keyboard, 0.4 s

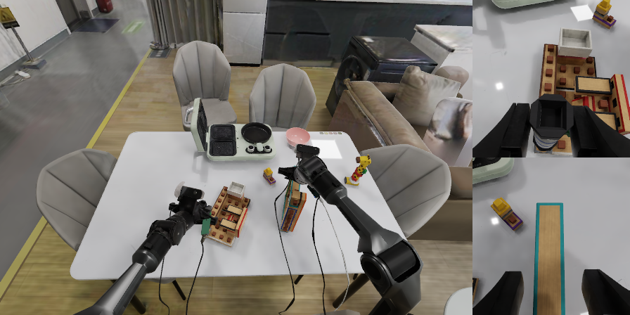R 241 638 516, 13 82 55, 97 1 -25, 43. L -97 673 409, 28 64 72, 94 -3 -33, 27. Camera 875, 2 73 69, 100 -2 0

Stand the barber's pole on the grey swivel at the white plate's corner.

L> f5 s2 x14
